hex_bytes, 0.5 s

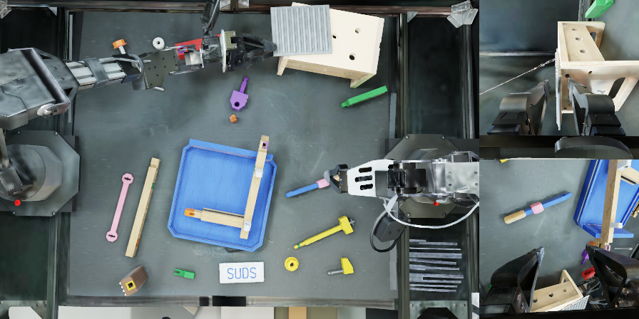R 222 699 5, -39 92 1, -92 -39 -8, 60. L 83 725 275, 99 3 16, -4 100 1, 23. Camera 859, 2 100 5, 100 -2 0

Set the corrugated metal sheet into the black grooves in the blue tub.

8008008008008008000008027FC8068008008009E2
